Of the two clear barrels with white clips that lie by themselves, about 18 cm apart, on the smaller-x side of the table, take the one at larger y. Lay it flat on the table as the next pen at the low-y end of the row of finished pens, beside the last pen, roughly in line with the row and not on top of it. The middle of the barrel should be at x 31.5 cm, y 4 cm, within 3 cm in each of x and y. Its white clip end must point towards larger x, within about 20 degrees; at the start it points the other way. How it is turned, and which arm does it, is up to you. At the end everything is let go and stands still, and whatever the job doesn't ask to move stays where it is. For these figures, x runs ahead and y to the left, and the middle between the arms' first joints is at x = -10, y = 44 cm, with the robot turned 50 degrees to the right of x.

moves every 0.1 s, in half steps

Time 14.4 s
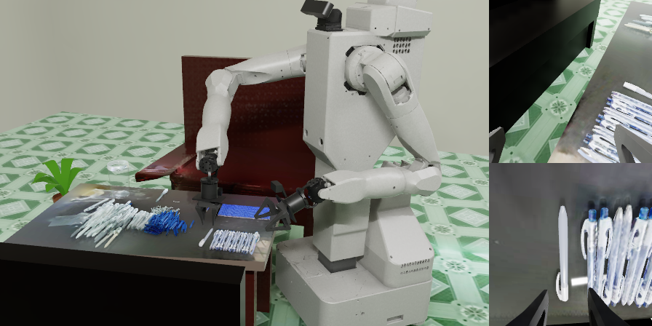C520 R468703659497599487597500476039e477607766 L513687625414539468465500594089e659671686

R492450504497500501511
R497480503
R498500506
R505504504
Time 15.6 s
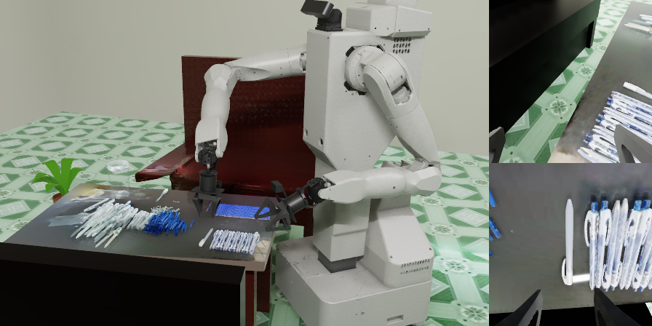C520 R467699660496599486597500476044e476602768 L513687625414539468465500594089e659671686

hold
hold
hold
hold
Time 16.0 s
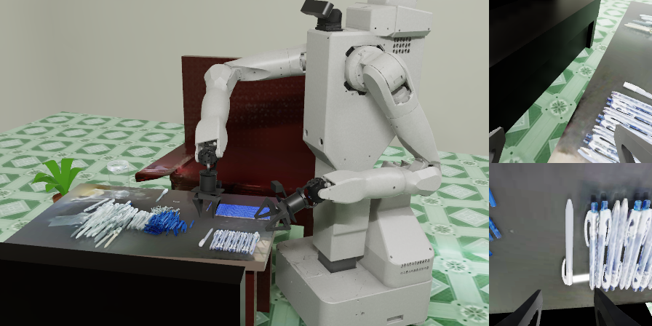C520 R467699660496599486597500476044e476602768 L513687625414539468465500594089e659671686

done
